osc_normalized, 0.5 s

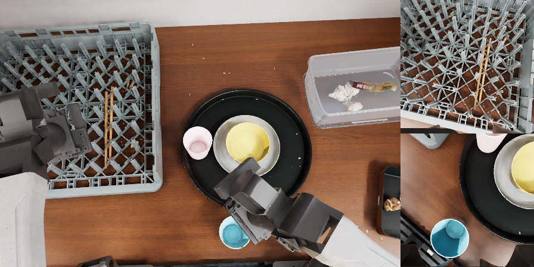R 114 -93 152, 24 27 -93, 64 -76 -5, 37. L 279 308 217, 53 13 -84, 25 -97 1, 73. Camera 37 17 902, 36 1 -93, -3 -100 -2

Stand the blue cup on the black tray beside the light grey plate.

[0.004, 0.003, -0.282, -0.035, 0.039, 0.000, 0.00, 0.000, 0.000, 0.000, 0.000, 0.000, 0.000, -1.00]
